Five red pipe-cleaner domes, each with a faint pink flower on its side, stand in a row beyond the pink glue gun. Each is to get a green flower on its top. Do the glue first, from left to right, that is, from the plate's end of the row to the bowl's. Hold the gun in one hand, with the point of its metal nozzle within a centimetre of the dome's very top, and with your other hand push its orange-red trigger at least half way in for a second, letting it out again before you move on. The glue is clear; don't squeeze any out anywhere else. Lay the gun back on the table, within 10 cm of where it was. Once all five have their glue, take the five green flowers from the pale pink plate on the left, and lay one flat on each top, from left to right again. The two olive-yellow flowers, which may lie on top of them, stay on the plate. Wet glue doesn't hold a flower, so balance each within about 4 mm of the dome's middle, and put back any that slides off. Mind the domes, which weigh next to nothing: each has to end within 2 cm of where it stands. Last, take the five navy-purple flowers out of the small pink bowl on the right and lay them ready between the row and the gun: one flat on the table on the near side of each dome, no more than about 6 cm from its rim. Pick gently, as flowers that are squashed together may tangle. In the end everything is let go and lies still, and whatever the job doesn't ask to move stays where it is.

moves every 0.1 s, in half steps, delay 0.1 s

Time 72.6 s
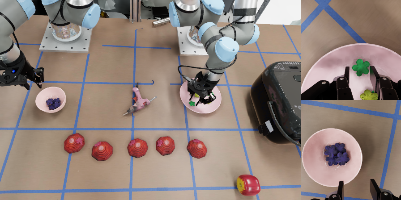C560 R396674357500600500402500480043 L565694358489599488429500570035

L496512502
L496510502
L496510502
L496510502
L496510502
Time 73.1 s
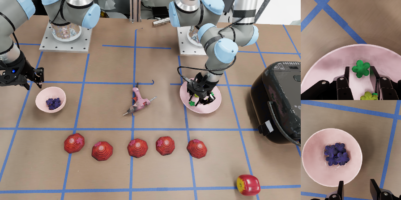C560 R396674357500600500402500480043 L565695358489599488429500570035

L496512502
L496512502
L496512502
L496510502
L496508502
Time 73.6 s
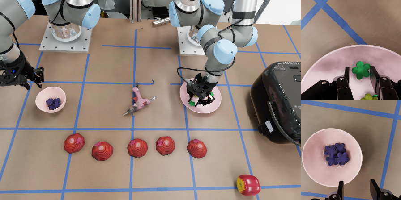C560 R396674357500600500402500480043 L565697358489599488429500570035

L496506502
L496504502
L498504502
hold
hold
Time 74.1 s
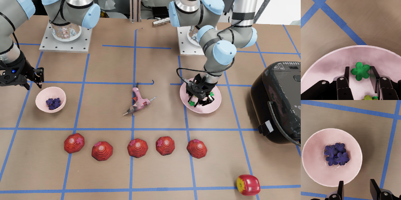C560 R396674357500600500402500480043 L564697358489599488429500570035

hold
hold
hold
L500498498498500500465
L500498498498500500465
L500498498498500500465
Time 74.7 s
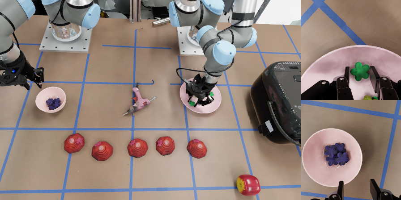C560 R396674357500600500402500480043 L564698358488599488429500570035

hold
L502480500500500500471
L504464502500500500471
L508436502502500500471
L512412498
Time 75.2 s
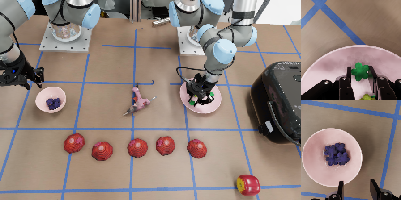C560 R396674357500600500402500480043 L564696358488599488429500570029

L512408492
L512410488
L508434490
L506456492
L504476496
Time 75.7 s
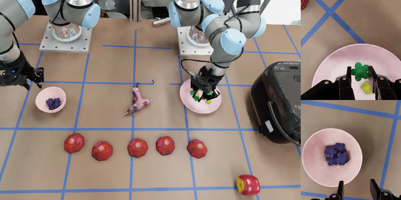C560 R396674357500600500402500480043 L566683357488599488429500570029

L502488498
L502496498
hold
hold
L500504500
